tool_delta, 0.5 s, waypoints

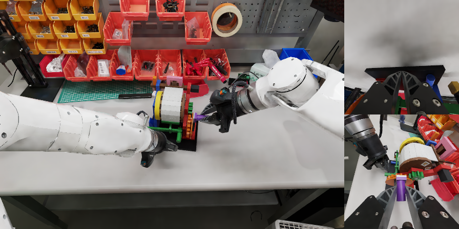R 109 516 452, -61 74 29, 14 -26 96, 19. L -23 649 435, 30 84 46, -91 11 40, 0. Camera 672, 0 74 67, 100 0 0

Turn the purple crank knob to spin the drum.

R497505500500500500481 L521503505500504500500
